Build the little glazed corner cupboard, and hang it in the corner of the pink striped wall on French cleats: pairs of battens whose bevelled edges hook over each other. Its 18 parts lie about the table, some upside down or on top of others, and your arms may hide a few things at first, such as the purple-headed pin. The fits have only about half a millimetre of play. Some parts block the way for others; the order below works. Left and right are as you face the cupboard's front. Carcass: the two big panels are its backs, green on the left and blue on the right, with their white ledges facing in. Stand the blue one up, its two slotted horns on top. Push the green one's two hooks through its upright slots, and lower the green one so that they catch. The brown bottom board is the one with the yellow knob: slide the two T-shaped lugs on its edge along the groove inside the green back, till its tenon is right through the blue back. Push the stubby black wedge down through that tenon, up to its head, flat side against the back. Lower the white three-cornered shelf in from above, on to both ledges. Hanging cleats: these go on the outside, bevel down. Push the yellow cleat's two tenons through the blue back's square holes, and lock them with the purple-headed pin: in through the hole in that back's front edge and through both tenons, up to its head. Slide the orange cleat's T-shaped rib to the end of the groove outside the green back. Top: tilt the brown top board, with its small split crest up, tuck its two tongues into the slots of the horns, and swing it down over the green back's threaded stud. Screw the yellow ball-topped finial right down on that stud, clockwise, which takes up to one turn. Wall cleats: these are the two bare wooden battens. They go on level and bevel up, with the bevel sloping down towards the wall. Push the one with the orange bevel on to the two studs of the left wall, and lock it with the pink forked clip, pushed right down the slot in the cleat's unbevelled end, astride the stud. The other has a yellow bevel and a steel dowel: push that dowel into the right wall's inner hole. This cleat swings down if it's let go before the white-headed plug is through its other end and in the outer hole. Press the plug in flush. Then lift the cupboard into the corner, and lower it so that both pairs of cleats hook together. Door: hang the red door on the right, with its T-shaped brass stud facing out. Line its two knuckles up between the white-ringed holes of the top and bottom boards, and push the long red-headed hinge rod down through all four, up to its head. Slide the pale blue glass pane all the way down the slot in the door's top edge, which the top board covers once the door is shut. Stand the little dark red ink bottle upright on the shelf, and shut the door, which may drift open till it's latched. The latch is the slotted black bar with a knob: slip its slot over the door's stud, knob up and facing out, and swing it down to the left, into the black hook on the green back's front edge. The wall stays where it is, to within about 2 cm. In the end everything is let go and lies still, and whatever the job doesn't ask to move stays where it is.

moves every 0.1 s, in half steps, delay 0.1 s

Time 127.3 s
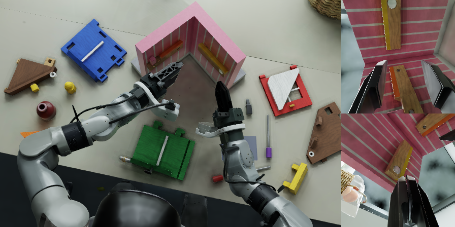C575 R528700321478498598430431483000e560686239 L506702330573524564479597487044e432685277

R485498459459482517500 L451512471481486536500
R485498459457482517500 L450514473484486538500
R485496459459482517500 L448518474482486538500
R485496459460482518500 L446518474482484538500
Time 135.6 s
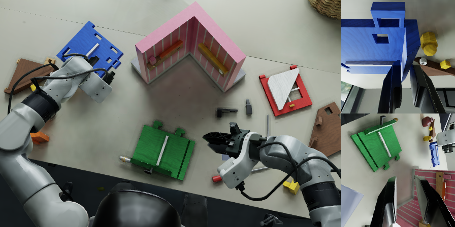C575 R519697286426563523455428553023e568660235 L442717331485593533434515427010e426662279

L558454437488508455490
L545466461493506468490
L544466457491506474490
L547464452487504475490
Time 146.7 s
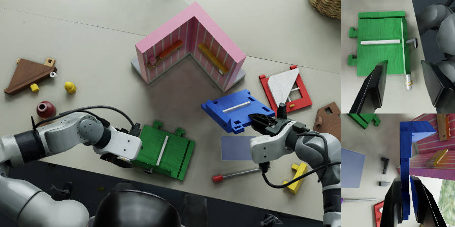C575 R543696299443566549482432571010e568658232 L481718279560576475463499407044e416664269

L491516493495494491500
L490516491495494491500
L488516491495494491500
L490514491495496493500
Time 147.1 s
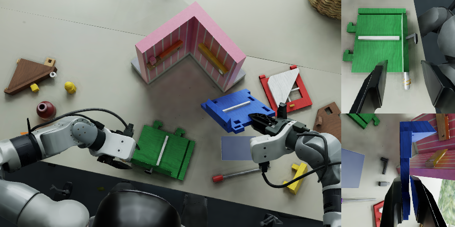C575 R543696299443565549482431571010e568658232 L479721278565572477467499406044e415665267

L495508493
L497504492
L497504492
L497504492
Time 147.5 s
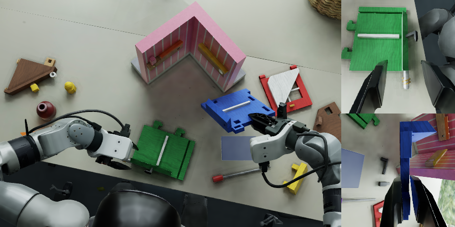C575 R543696299443565549482431570010e568658232 L478722279567571477468499405044e414666266

L497504492
L497504492
L500502494
hold
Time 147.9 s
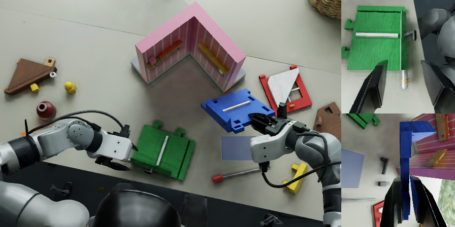C575 R543696299443565549482431570010e568658232 L478722278567570477468498405044e414666266

hold
hold
hold
L510512499
L520520495
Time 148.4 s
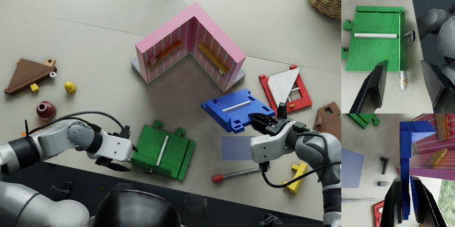C575 R543696299443565549482431570010e568658232 L479722277567570476468498405044e415666266

L519522493
L514520497
L512518498
L512516498
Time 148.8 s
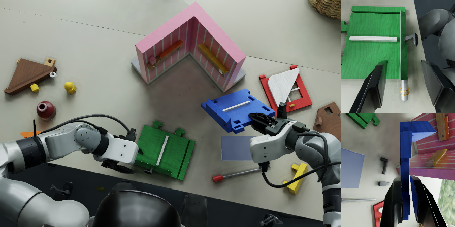C575 R543696299443565549482431570010e568658232 L482725276567570476468498405044e416669267

L509514497
L509514497
L508510497
L508510497
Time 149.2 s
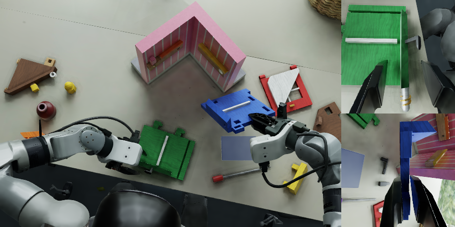C575 R543696299443565549482431570010e568658232 L484728276567570476468498405044e417671269

L510510499
L508508497
L504506499
hold
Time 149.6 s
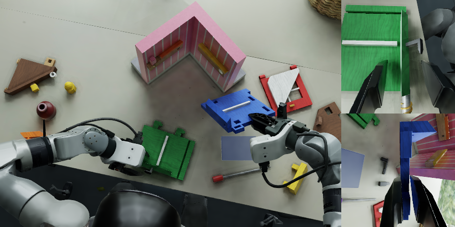C575 R543696299443565549482431570010e568658232 L485729275567570476468498405044e418672269

hold
hold
L500500500500500500460
L500500500500500500460
L500500500500500500469
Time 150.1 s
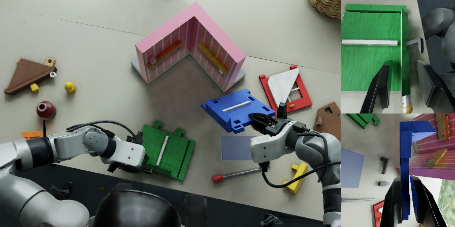C575 R543696299443565549482431570010e568658232 L485729276567571476468498405021e418672269

L500500500500500500489
L500500500500500500490
L500500500500500500490
L500500500500500500490
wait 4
L500486500
L498474501
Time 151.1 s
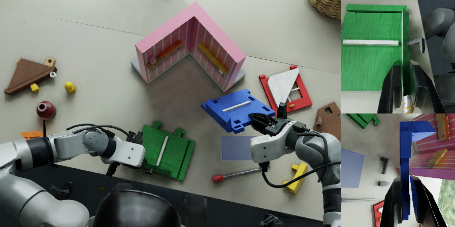C575 R543696299443565549482431570010e568658232 L485729276567571477469499405010e417671269

L498456505508504497490
L503444509516508490490
L505452513527514486490
L505464515534520482490
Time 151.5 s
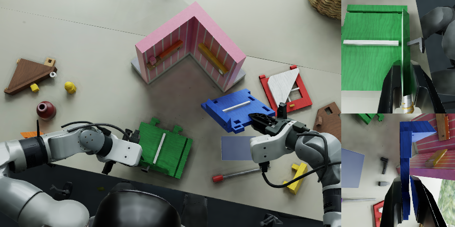C575 R543696299443565549482431570010e568658232 L483724277566572479467503406010e416668268

L503476520540524482490
L502478523541522483490
L500480525541522485490
L500480525541522485490
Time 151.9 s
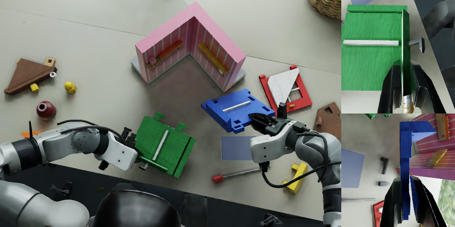C575 R543696299443565549482431570010e568658232 L483721279570570485457525413010e415666266

L500480523541524485490
L498480524542524487490
L498480524542524487490
L498480524541524490490
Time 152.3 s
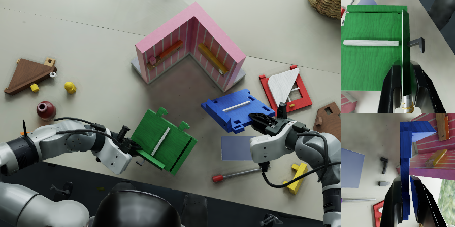C575 R543696299443565549482431570010e568658232 L482718283573568492447549431010e414666265

L498480524541524490490
L498480524542524492490
L497478527542524494490
L497478527542524494490
